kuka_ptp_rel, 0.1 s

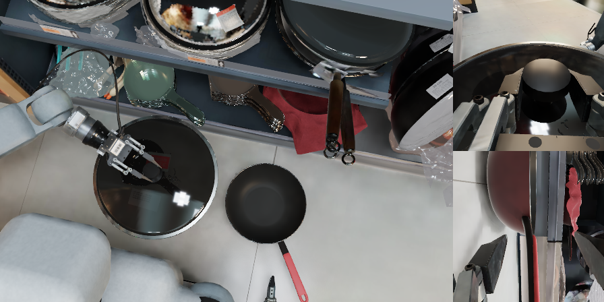R joints -100 68 19 41 -75 8 84, 103 -370 -56, 99 12 -8, 7 5 100, 67. L joints 23 -32 32 -103 -43 -5 65, 292 5 268, -30 -90 -31, -95 33 -3, 40. Camera 90 -231 1524, 23 5 -97, 22 -98 0

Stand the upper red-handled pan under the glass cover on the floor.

R: PTP_REL {A1 -1.90, A2 -0.36, A3 0.46, A4 2.09, A5 0.25, A6 -0.20, A7 -0.26}
R: GRIP(67.6)
L: PTP_REL {A1 2.51, A2 -0.67, A3 1.08, A4 0.50, A5 2.12, A6 -1.15, A7 -3.94}
L: GRIP(0.0)
